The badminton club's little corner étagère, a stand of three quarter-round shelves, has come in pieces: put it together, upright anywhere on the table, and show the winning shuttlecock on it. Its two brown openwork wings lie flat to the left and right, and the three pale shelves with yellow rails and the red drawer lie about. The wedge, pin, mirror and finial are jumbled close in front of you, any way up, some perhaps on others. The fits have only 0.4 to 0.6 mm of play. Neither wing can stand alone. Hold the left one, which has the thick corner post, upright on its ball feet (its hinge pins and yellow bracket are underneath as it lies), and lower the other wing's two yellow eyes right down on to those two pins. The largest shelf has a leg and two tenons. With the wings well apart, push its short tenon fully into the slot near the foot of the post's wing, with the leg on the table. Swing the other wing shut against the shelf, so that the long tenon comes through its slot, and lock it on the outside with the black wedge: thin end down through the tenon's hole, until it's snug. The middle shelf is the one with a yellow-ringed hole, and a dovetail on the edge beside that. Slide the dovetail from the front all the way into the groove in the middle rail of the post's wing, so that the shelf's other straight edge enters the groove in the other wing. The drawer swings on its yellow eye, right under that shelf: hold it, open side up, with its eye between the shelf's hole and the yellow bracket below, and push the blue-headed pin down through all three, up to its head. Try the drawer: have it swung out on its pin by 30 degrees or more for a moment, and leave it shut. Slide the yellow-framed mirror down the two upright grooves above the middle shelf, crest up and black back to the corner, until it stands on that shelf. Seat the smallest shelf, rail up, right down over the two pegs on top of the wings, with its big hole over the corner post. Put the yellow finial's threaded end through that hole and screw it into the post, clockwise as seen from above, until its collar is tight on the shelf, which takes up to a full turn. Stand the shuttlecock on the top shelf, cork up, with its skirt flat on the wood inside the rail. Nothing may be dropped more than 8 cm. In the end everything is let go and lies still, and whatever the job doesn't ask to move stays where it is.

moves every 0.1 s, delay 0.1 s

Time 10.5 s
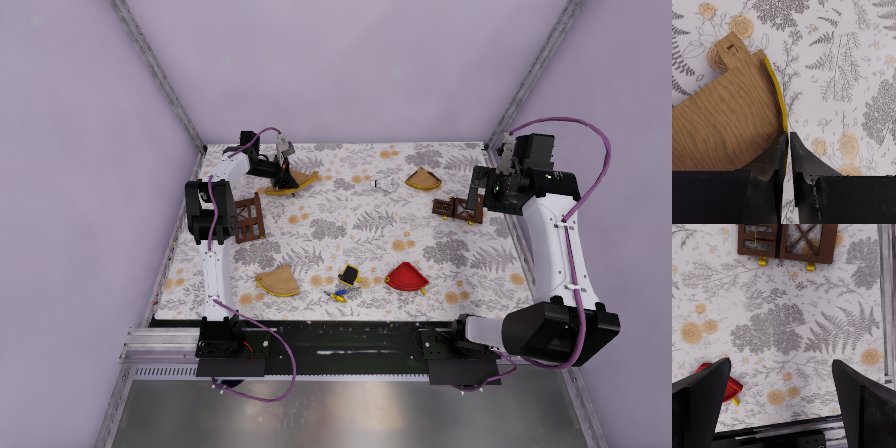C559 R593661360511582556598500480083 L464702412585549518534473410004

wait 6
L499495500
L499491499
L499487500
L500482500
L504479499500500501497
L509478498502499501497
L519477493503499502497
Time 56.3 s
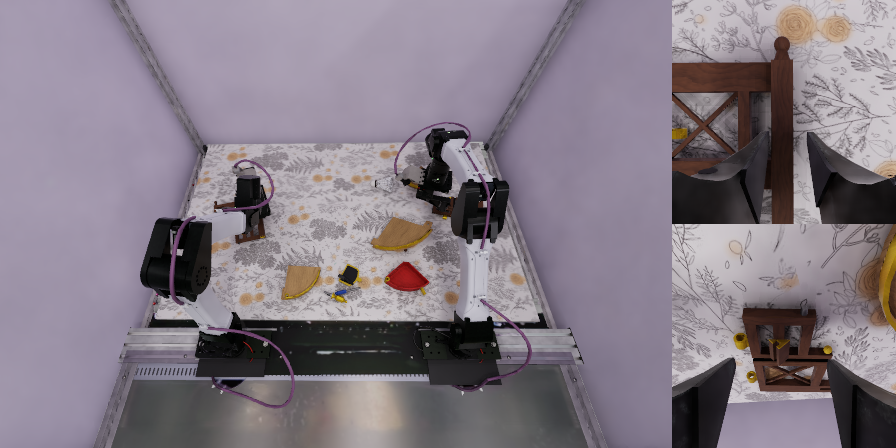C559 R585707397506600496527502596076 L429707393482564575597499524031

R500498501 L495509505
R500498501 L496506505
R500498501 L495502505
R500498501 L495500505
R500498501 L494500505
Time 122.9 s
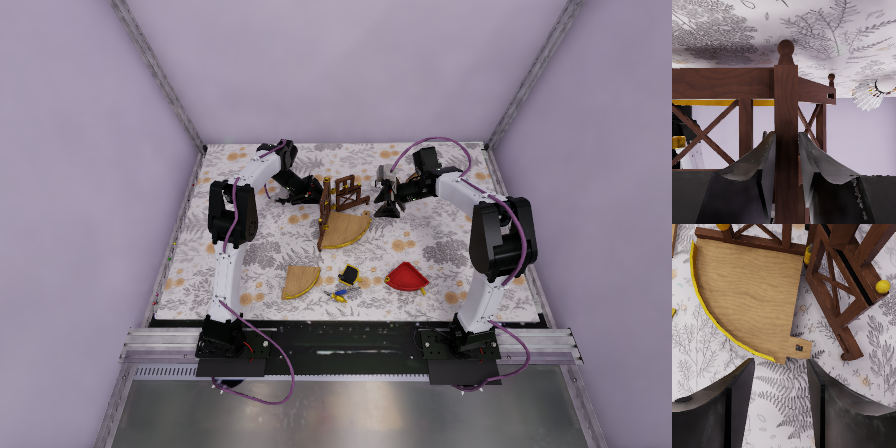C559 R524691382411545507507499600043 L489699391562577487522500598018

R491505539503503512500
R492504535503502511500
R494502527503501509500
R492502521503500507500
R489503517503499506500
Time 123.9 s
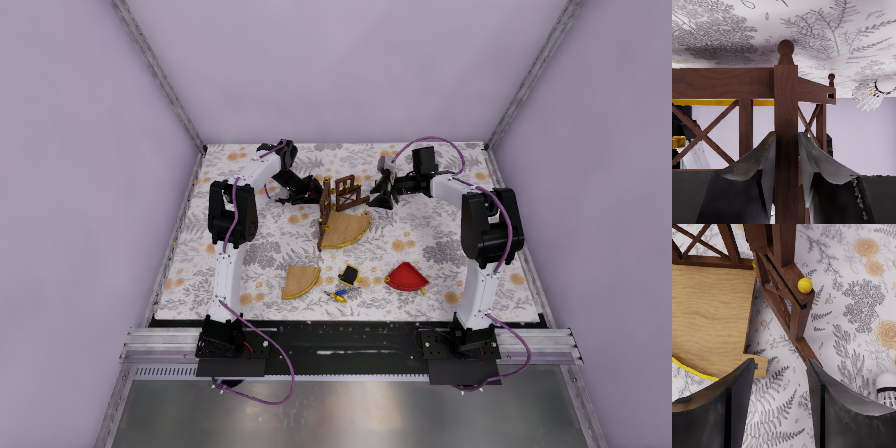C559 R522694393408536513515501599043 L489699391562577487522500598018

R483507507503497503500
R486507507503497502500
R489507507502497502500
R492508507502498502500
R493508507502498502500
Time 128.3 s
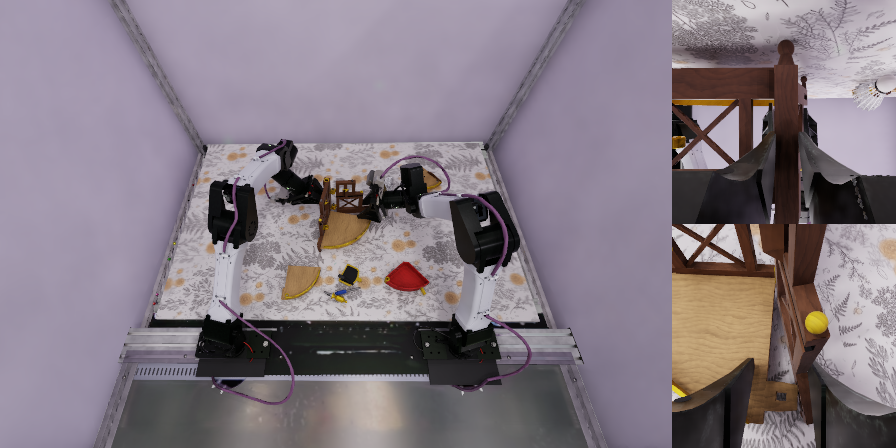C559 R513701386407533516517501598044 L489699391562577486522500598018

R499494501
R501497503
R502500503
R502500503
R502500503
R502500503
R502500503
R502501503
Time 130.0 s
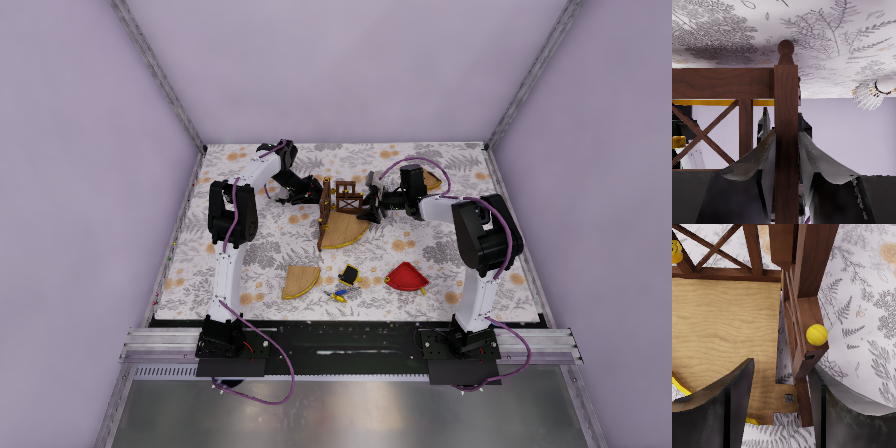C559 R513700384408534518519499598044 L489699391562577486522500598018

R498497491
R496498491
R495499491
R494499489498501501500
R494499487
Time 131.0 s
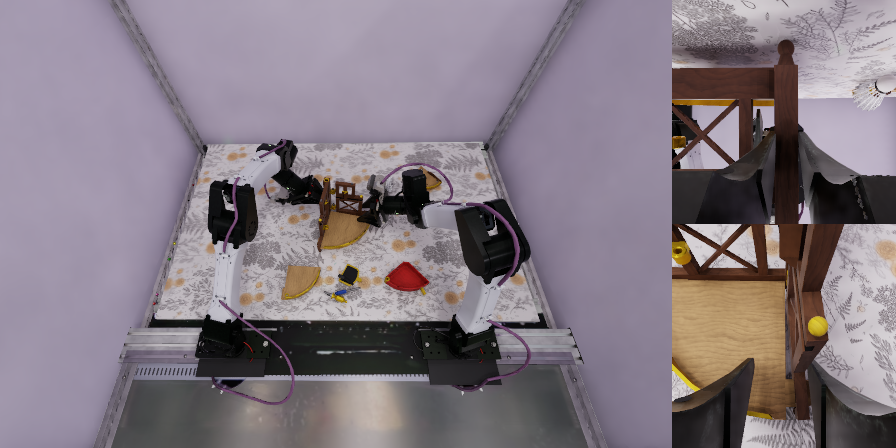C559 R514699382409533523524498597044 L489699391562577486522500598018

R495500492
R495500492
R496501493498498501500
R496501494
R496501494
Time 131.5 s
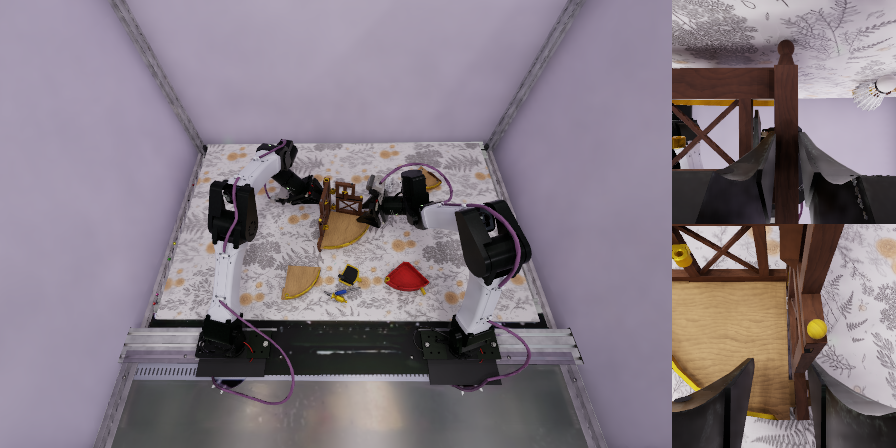C559 R513699381409534524525499597044 L489699391562577486522500598018

R497501496
R500501498
R500500500500500500500
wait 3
R504499501
R507499503
R511498501
R513497500
R517496498
R520495496
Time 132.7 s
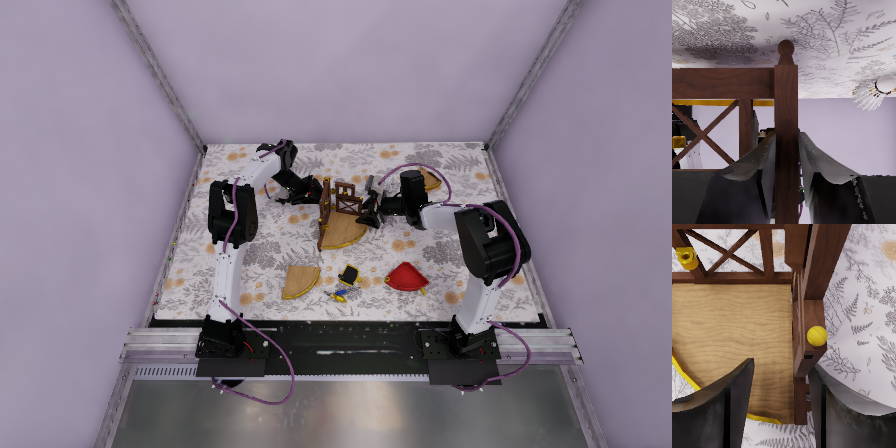C559 R512699380409534523524499597044 L489699391562577486522500598018

R523494494
R524495495499500499500
R523496493497501497482
R522498492496502496482 L499500501
R520498494497504493486 L499500501
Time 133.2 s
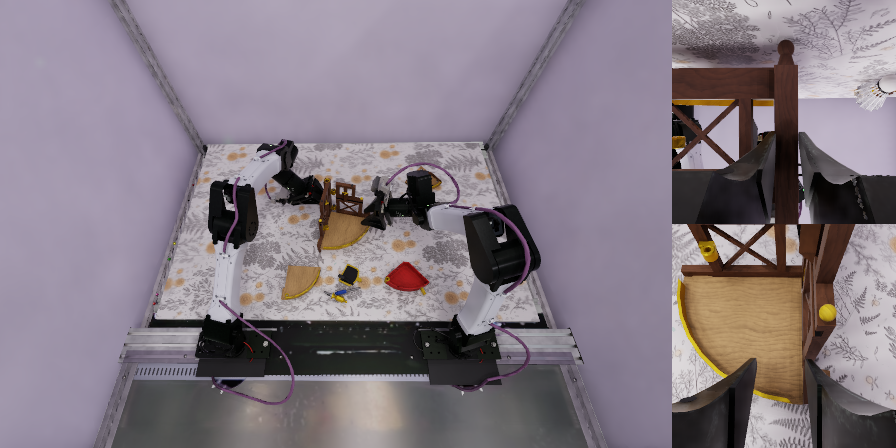C559 R516696375408534519521504598028 L489699391562577486522500597018

R518499494497505491500
R516499491495507487500
R515501489493508484500
R515499483491509479500
R514497477489509476500
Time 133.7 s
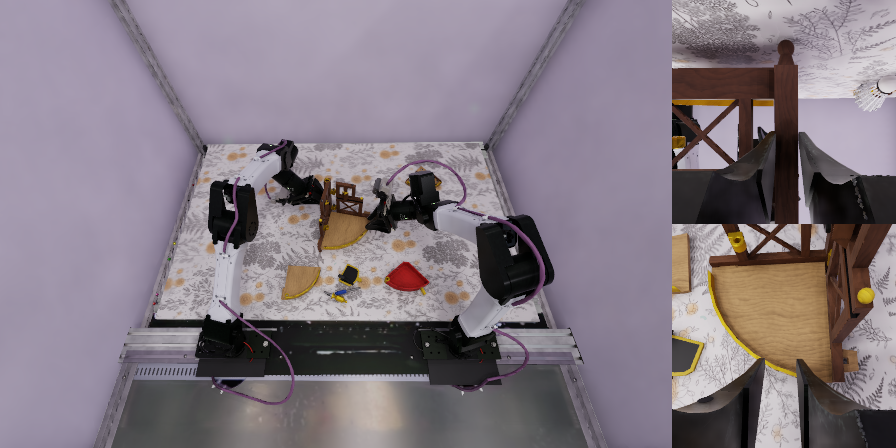C559 R519694367412545516524512596026 L489699391562577486522500598018

R515491474488510473500
R516487472488511471500
R517486470487511470500
R518487468486512469500
R520488467485512469500
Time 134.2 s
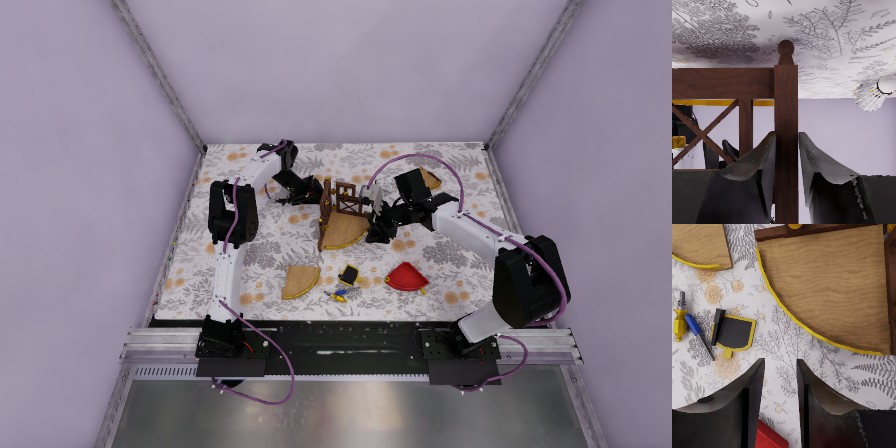C559 R517687352427568509530519593026 L489699391562577486522500598018

R521488467485513469500
R522486466486513469500
R521484466487512469500
R519484468488512470500
R517485472489512470500
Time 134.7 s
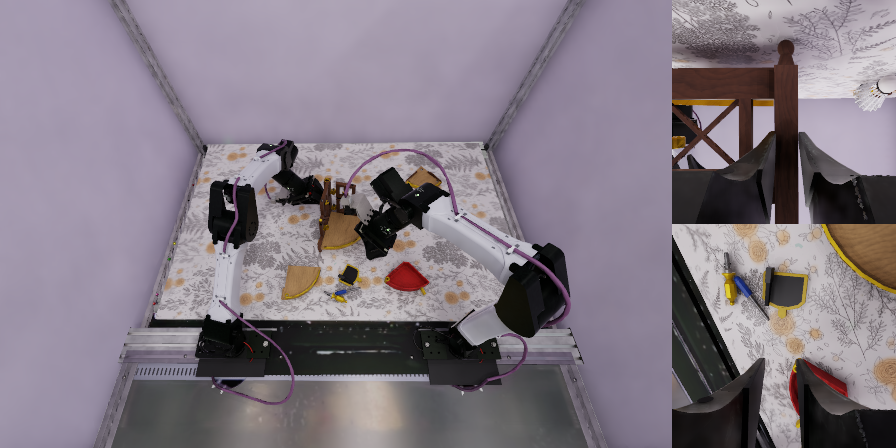C559 R517680335450586498541526588026 L489699391562577486522500598018

R509498482492511470500
R501511491494510470500
R493526503498508472500
R488533513502506474500
R488531520505505479500
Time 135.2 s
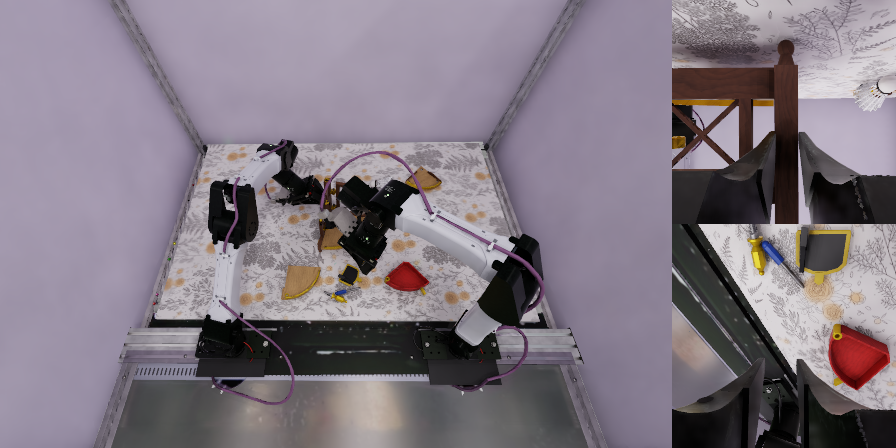C559 R512682326474596489550523583026 L489699391562577486522500598018

R486532523507504481500
R484532524508503482500
R489524523508503485500
R489526522507502485500
R492525521507502485500
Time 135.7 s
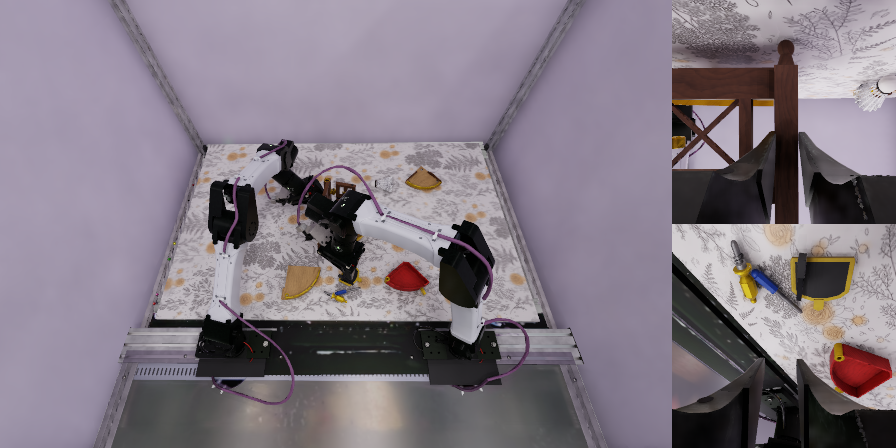C559 R504692327490599490553514584026 L489699391562577486522500598018

R494520521507502487500
R494521520507501488500
R497519518506501488500
R496517520506501490500
R498515519506500490500
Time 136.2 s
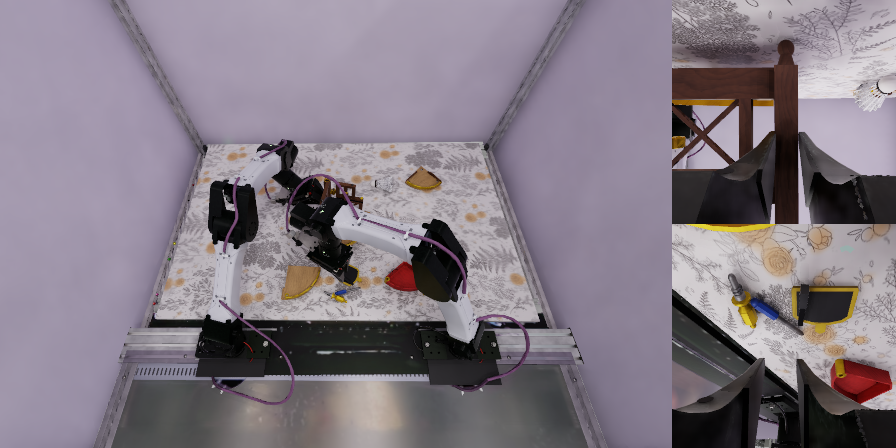C559 R497699328497600491553509584026 L489699391562577486522500598018

R503516517505501491500
R506514517506501492500
R507514517506501493500
R507515517506501493500
R508517516505501493500
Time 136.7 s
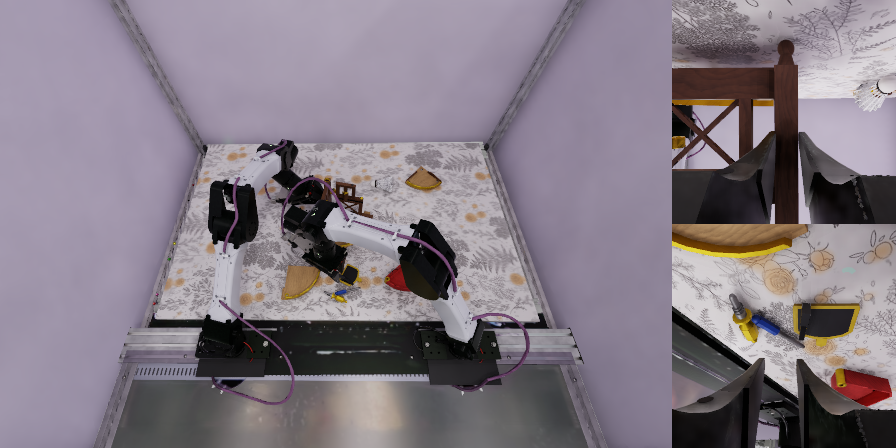C559 R496701329499600492553507584026 L489699391562577486522500598018

R508519517505501493500
R508518517505501493500
R509516516505500493500
R510514516505500493500
R510513515505500493500
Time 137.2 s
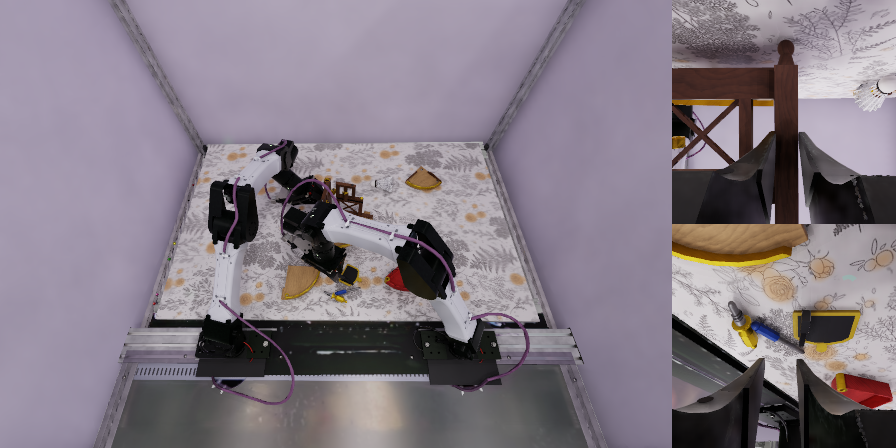C559 R495703329499600492554507584026 L489699391562577486522500598018

R510513515505500493500
R511512515505500493500
R510511514504500493500
R508507512504500495500
R505502509503500497500
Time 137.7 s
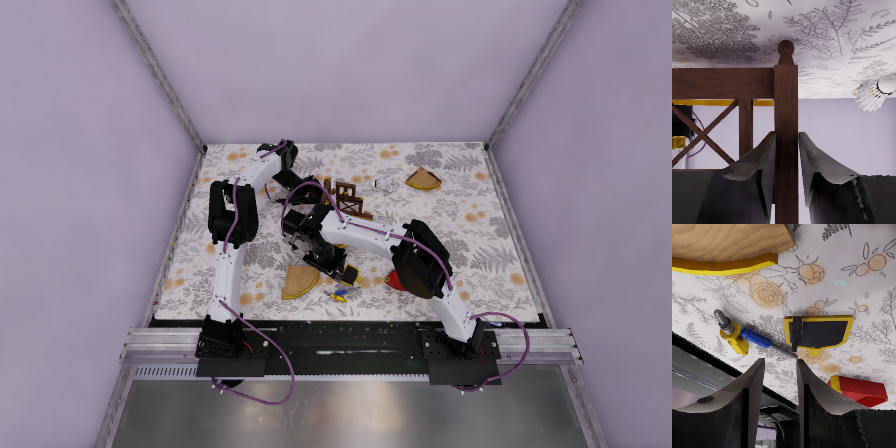C559 R497707331505600494554502584026 L489699391562577486522500598018

R503498506
R501496504
R500496502
R500496502
R499497501
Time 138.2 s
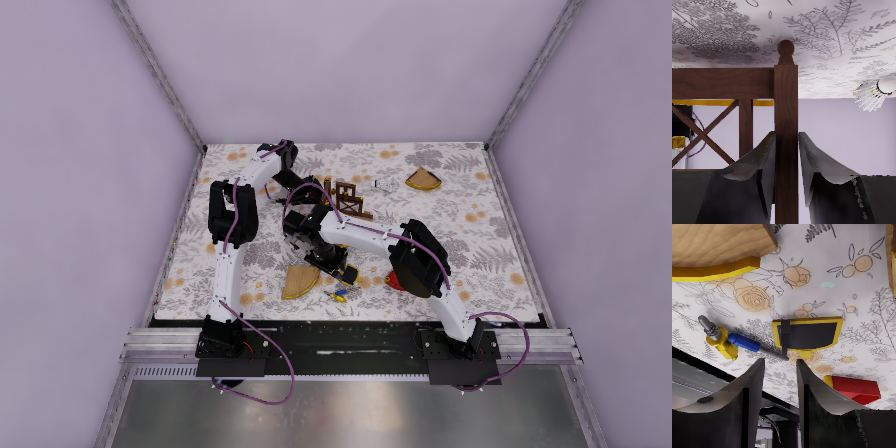C559 R498707332507600497554499584026 L489699391562577486522500598018

R498497501
R497497500
R497497500
R498497500
R499499499
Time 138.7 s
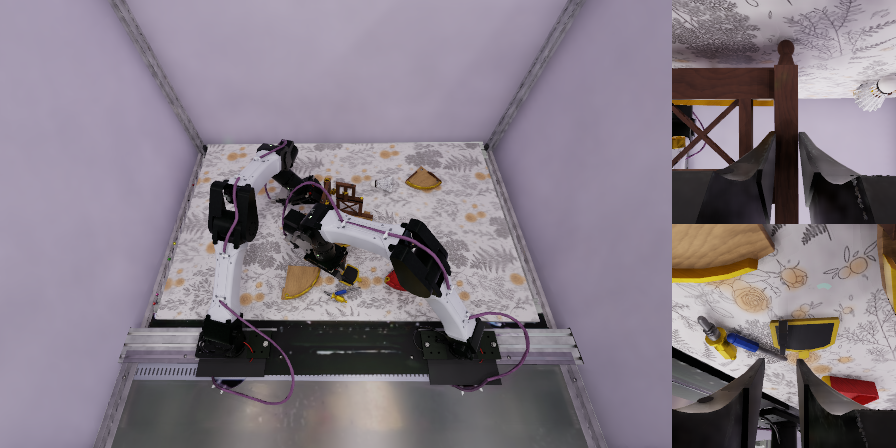C559 R498706333506600497553499585026 L489699391562577486522500598018

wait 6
R500506501500501501500
R500511502
R500516502500502501500
R501515502
R501515501
R501515499
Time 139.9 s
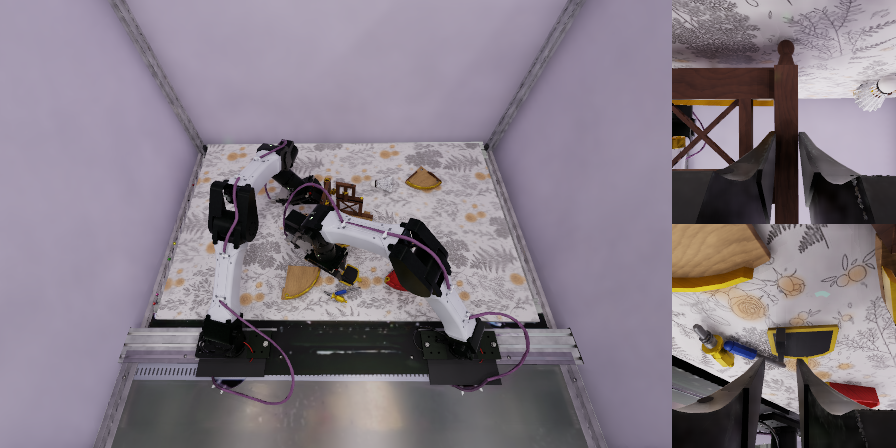C559 R498709333505600497554499584026 L489699391562577486522500598018

R502516498
R503515498
R502514498
R502514498499501499500
R502512498
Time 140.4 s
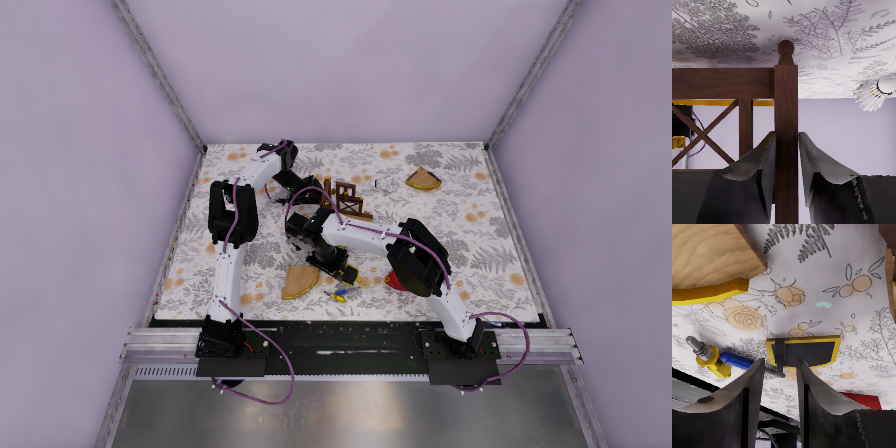C559 R498712333505600497554499584026 L489699391562577486522500598018

R502510498
R502510498
R503510498
R503509497
R503509497
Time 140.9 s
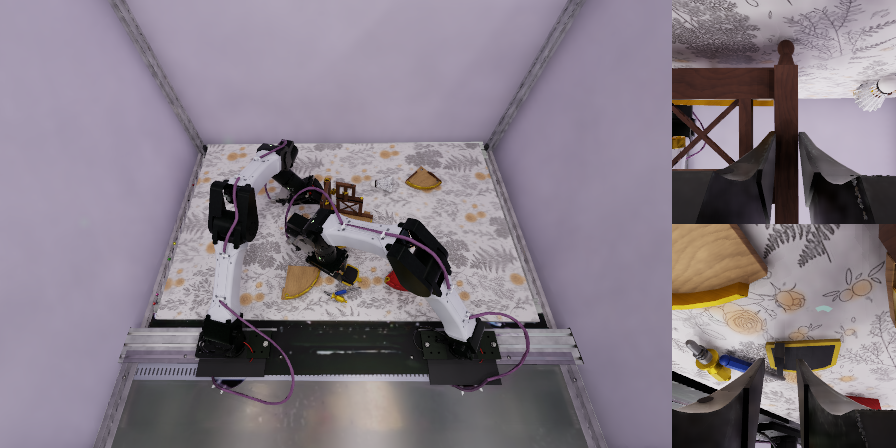C559 R498713333505600498554499584026 L489699391562577486522500598018

R503508498
R502507499
R501506499
R501505499
R501503499
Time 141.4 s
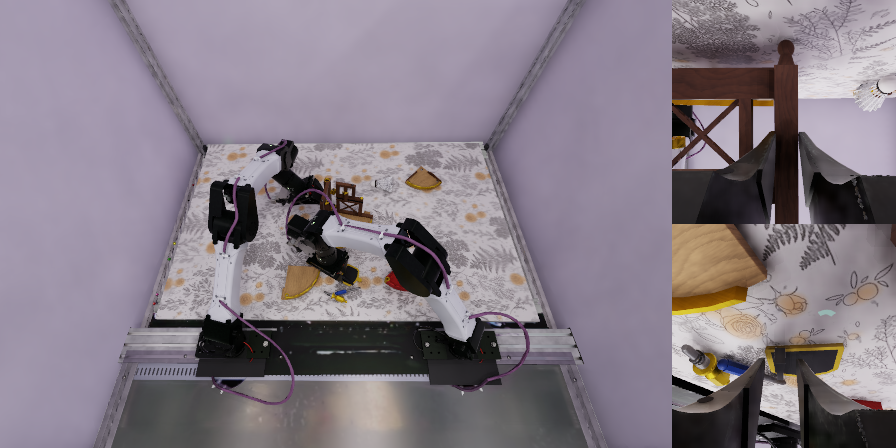C559 R499715333506600497554500584026 L489699391562577486522500598018

hold
hold
hold
R500499500500501500474
R500499500500501500474
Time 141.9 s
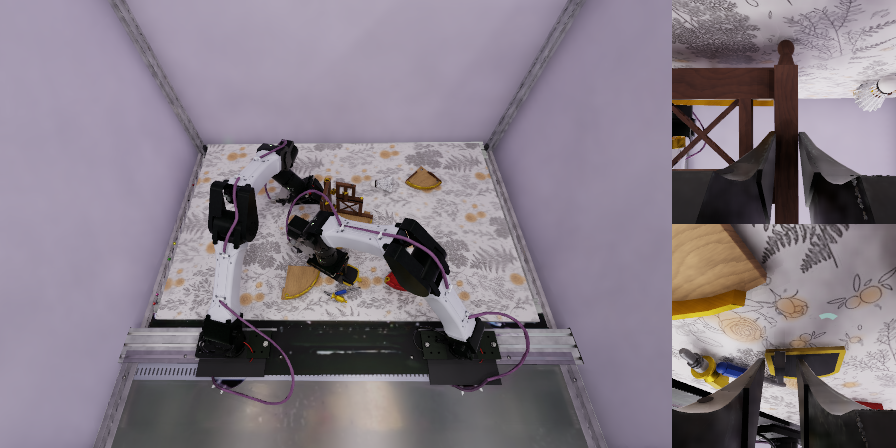C559 R499715333506600497554500584017 L489699391562577486522500598018

R500499500500500500483
R500499500500500500493
R500499500500500500494
R500499500500500500494
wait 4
R501495499
R502491498499500499494
R501486499500500500493
R499482500
R502480502504501503493
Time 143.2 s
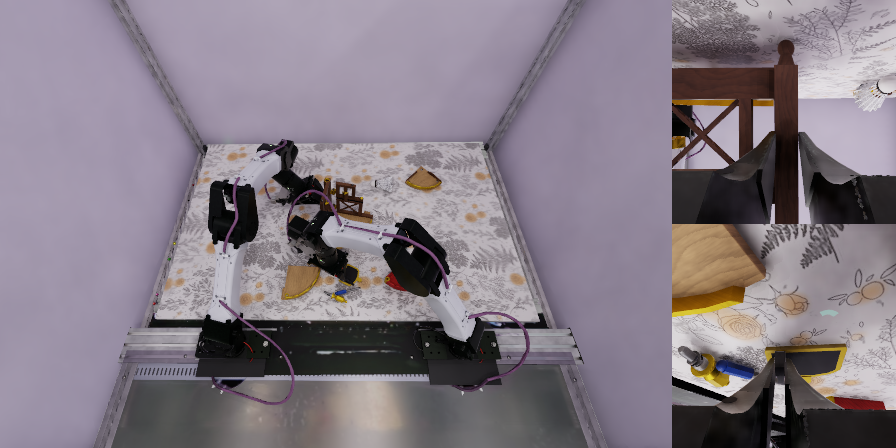C559 R500714332508600495555500584008 L489699391562577486522500598018

R505479503507501505493
R515477502511502506493
R523473501514503507493
R529470502519504509493
R531470504522504509493
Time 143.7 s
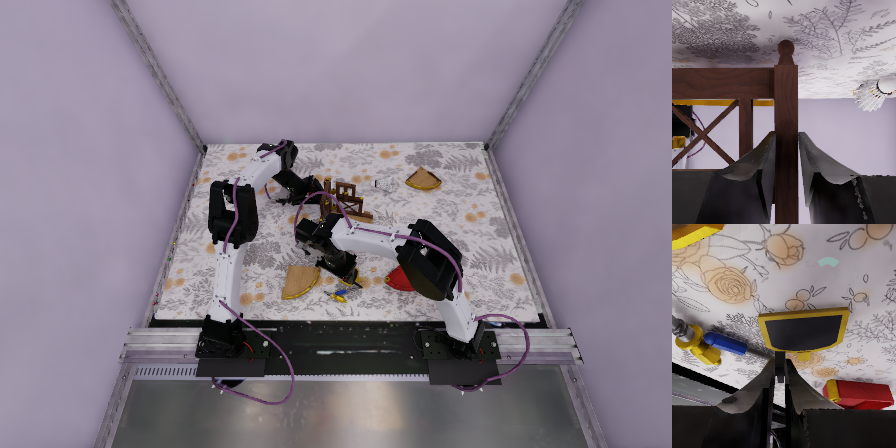C559 R508710328506600500556496582008 L489699391562577486522500598018

R522477507519503508493
R518479513521505508493
R517481518524508509493
R518481522527511509493
R515475528529513511493
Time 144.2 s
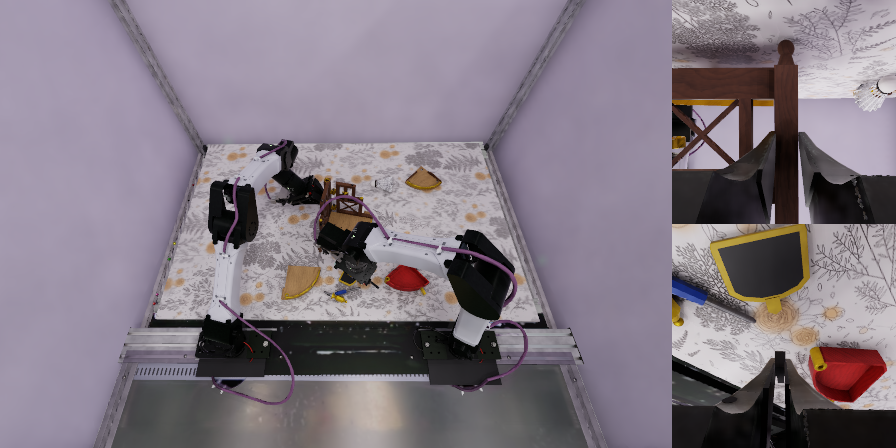C559 R520705327502598519562484577008 L489699391562577486522500598018

R504472536531514513493
R501474540532515512493
R501475540531516512493
R500474540532516512493
R500471540532516513493
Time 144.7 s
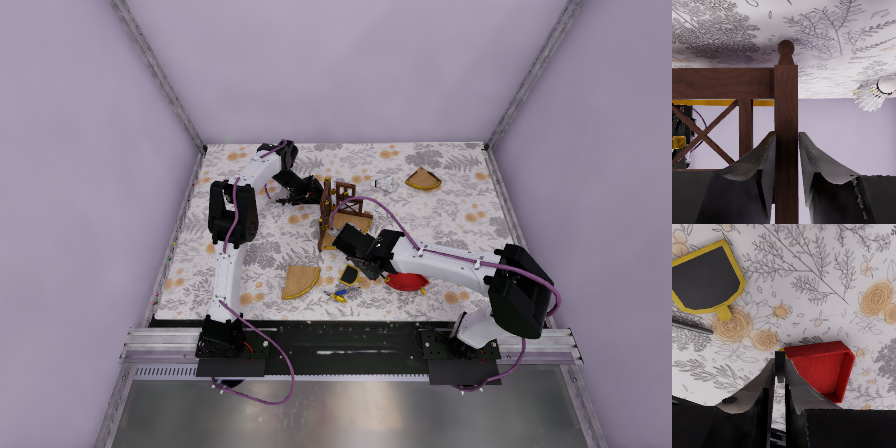C559 R523700336497588547574471561008 L489699391562577486522500598018

R500468541533517513493
R499467541533517514493
R500466541533518514493
R501465540533518514493
R501463540533518514493
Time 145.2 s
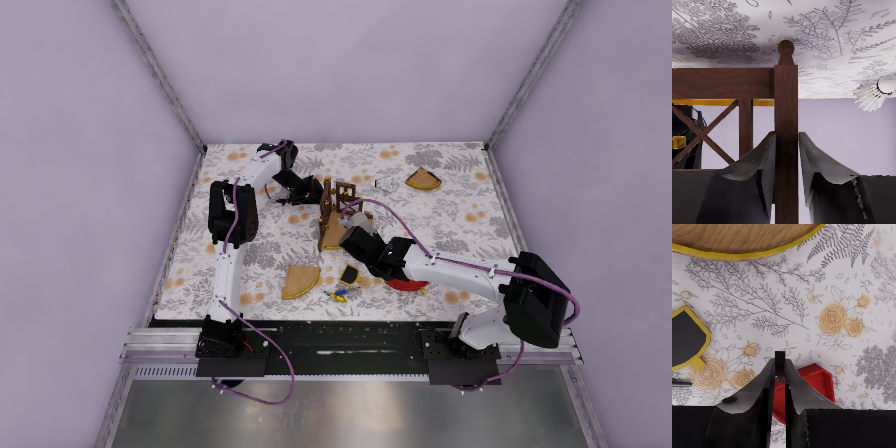C559 R525694346498571570585464539008 L489699391562577486522500598018

R502462540534518515493
R502460539534518515493
R502461540533519516493
R501460541533519517493
R500466543530518515493
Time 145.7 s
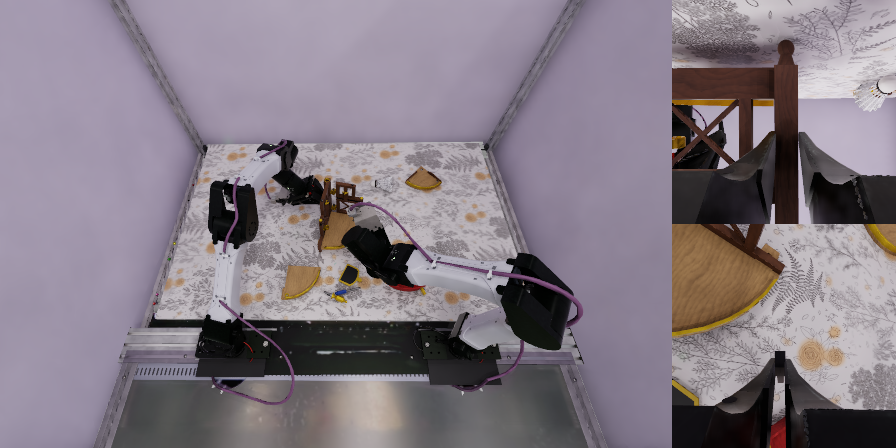C559 R525689356503550587593466516008 L489699391562577486522500598018

R499475543526517513493
R497483540520514509493
R496486537516512507493
R494484532514510506493
R492480531514508507493
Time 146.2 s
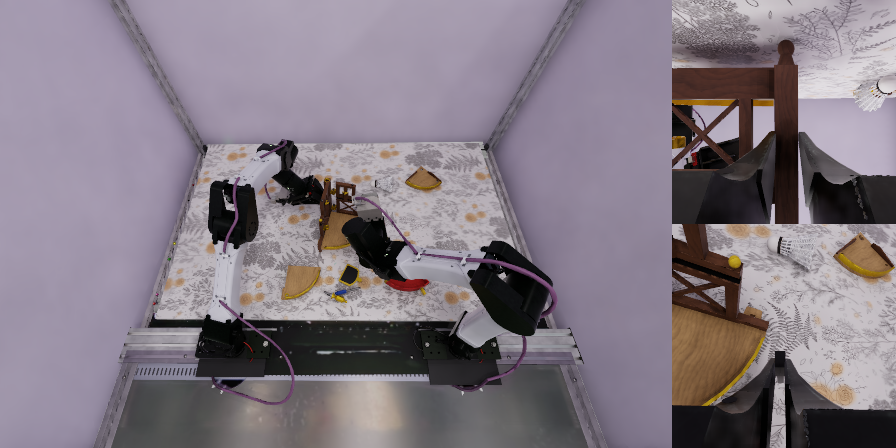C559 R525689370514533593596474495008 L489699391562577486522500598018

R491477529513507507493
R492477527513507507493
R493478526512507506493
R493480524511507506493
R494481522511507505493
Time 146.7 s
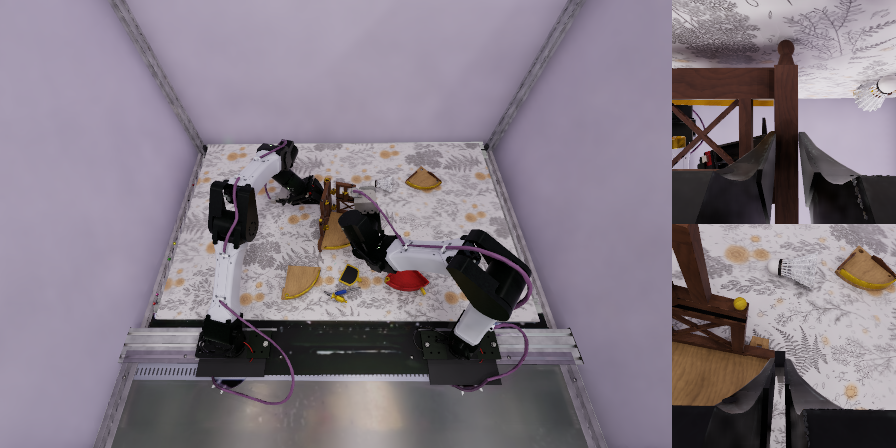C559 R523689377517527595597478489008 L489699391562577486522500598018

R495481521510507505493
R496482520510506505493
R496482520510506505493
R496482518510506505493
R496483518509506504493
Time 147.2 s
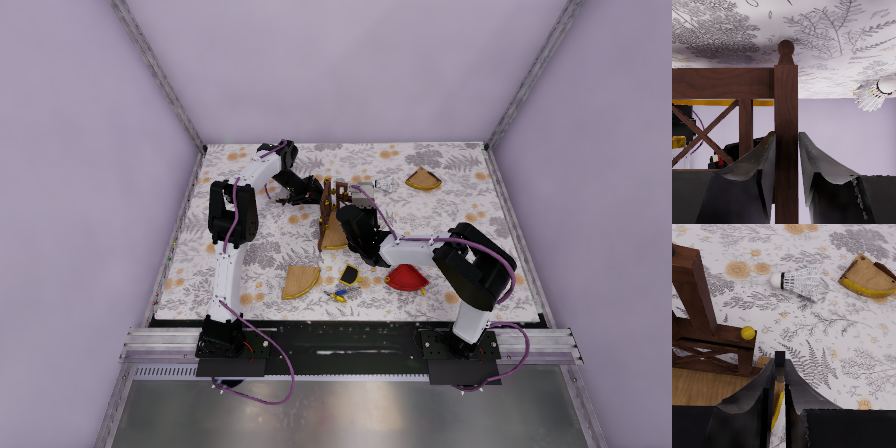C559 R522690382519524595597481485008 L489699391562577486522500598018

R496484515509505504493
R497486514508505504493
R497489509508504504493
R496491507507504503493
R496492505507504503493
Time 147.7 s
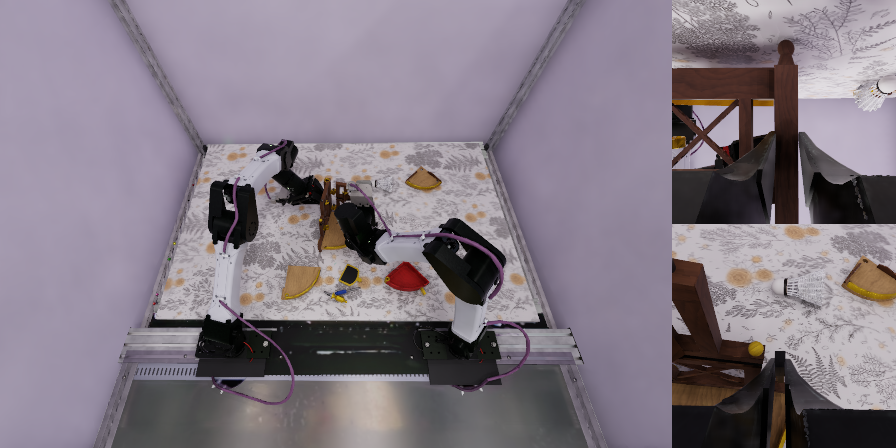C559 R520691385521522595597483483008 L489699391562577486522500598018

R497493503506503503493
R496492503506503503493
R497494503506502503493
R497497502505502502493
R497499501504501502493
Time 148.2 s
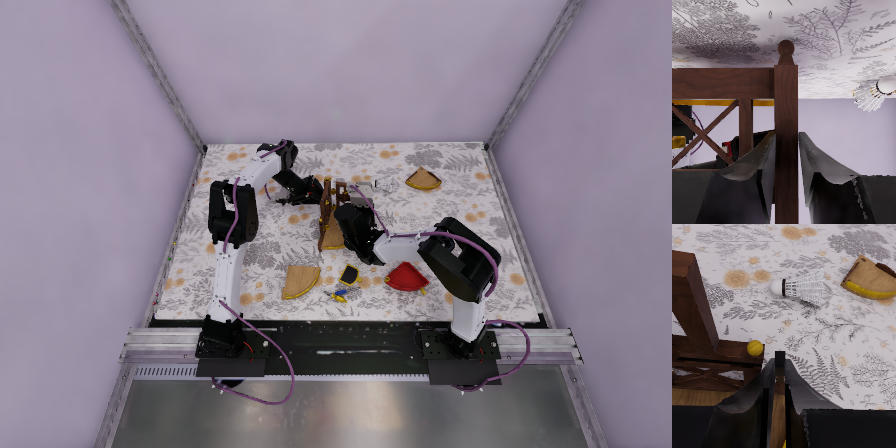C559 R521692386523520595597484480008 L489699391562577486521501598018

R496499501504501502493
R496498501503500502493
R497498500503500501493
R497497500
R496497500503499501493
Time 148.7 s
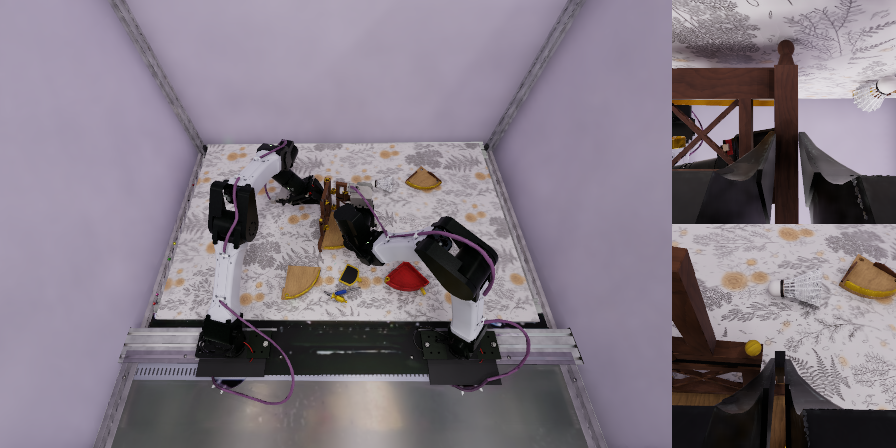C559 R521693386524519595596484478008 L489699391562577486521501598018

R497497500
R497497500
R497497500
R497497500
R497497500
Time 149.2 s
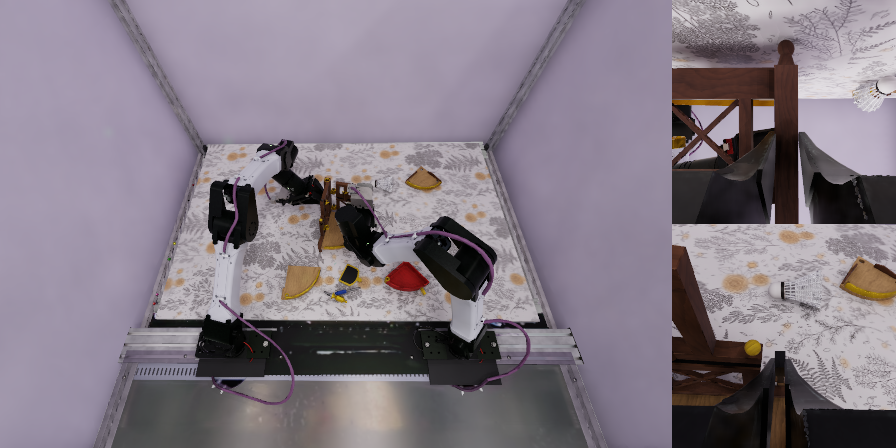C559 R521693386524518595596485478008 L489699391562577486521501598018

R497497500
R497497500
R497497500
R497498499
R497498499
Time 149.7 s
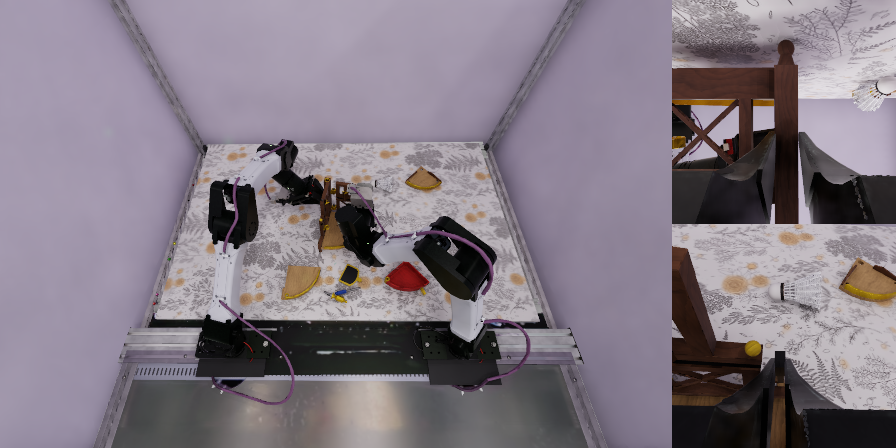C559 R521692386524517595596485478008 L489699391562577486521501598018

R497498500
R497499500
R498499500
R498499500
R498499500
R498499500
R498499500
R498499500
R498499500
R498499500
R498501500500500501493
R498503500499500502493
R498505500
R497507500499499503493
R497509500
R497511500
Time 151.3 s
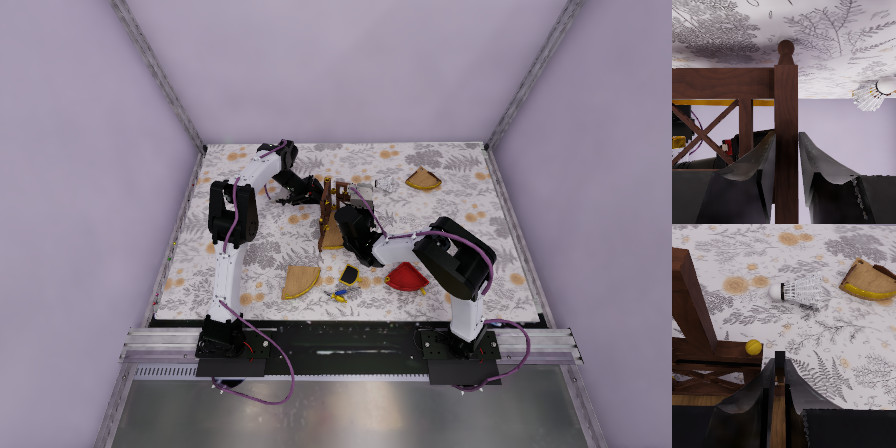C559 R521692386525517595596486478008 L489699391562577486521501598018

R497512500
R497514500
R500500500500500500493
hold
hold
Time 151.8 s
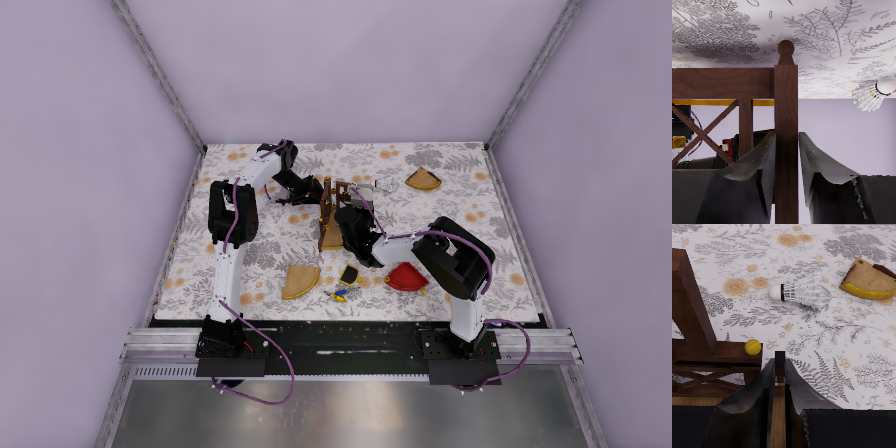C559 R521692386525516595596487477008 L489699391562577486521501598018

hold
R498505500499498500493
R497509499498497500493
R496509500498497500493
R495509500498497500493
R495509500498497500493
R494509500498497500493
R493509500498497500493
R493510500498497500493
R494510501498497501493
R495510502499498503493
R496511501499498505493
R497512501500497507493
R499514501500497509493
R501515500500497510493
R503515500499497509493
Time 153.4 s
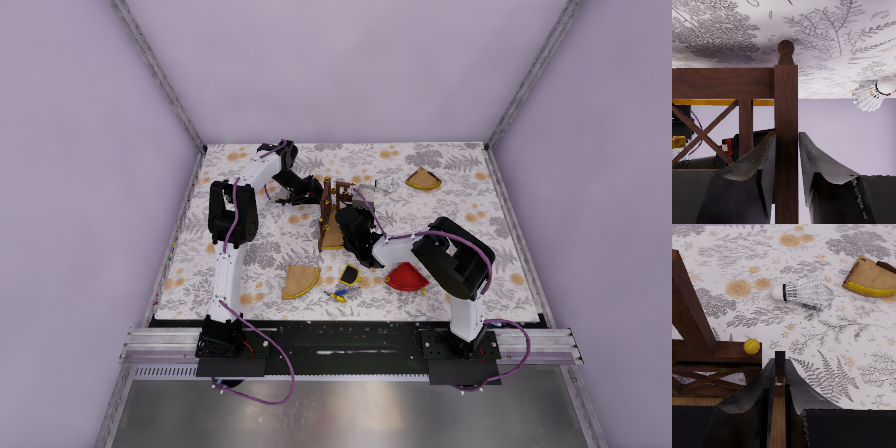C559 R521693386524516596597493477008 L489699391562577486521501598018

R506516500499498509493
R507513501499499506493
R507513500498499504493
R507512500497500502493
R508511500497500501493
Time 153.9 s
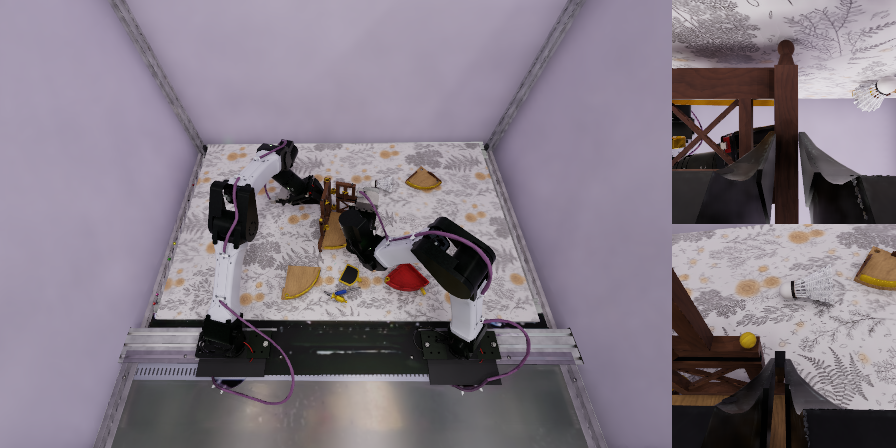C559 R520694386521516596598501478008 L489699391562577486521501598018

R508511500497500500493
R508511500497500500493
R508510500497500499493
R507508499498501498493
R507505499498502498493
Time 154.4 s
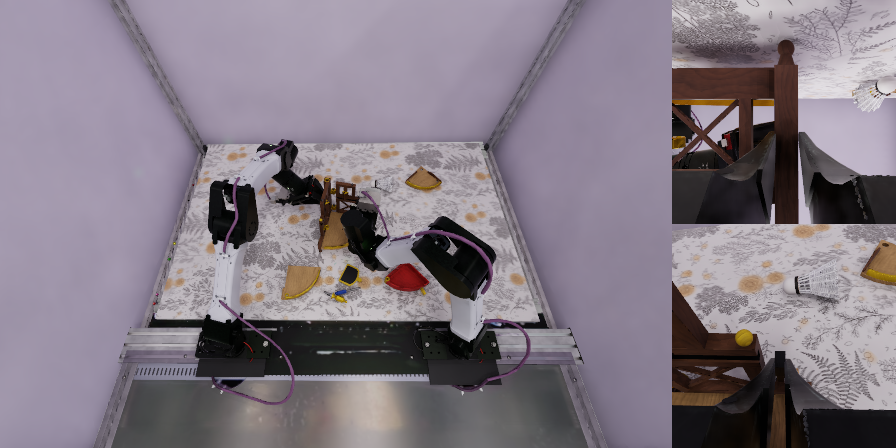C559 R520696386519518597598503481008 L489699391562577486521501598018

R507505499498502497493
R507505498498502497493
R505505498498501497493
R504505498498501497493
R504505498498501497493
R504505498498501497493
R504505498498501497493
R502506499498501498493
R501507500497500499493
R502509500496500499493
R502511500496500499493
R502513500495500498493
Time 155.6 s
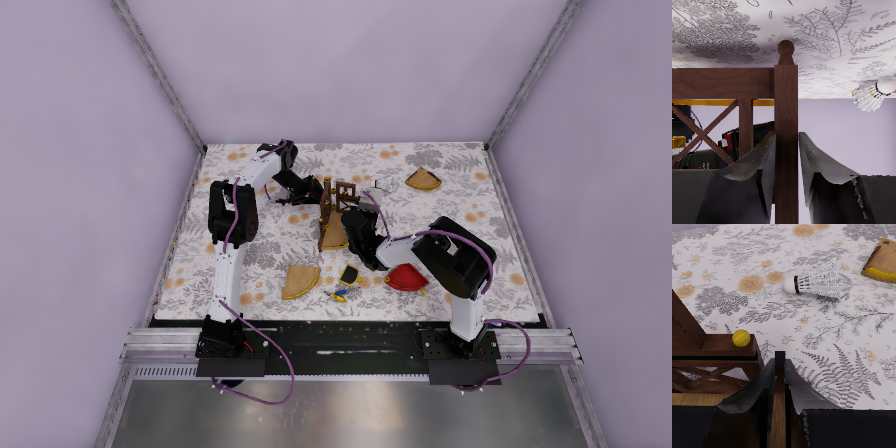C559 R520696386519518597598505480008 L489699391562577486521501598018

R502515500494500497493
R503517500493500497493
R504519500493500496493
R504521500492500496493
R504523501492500495493
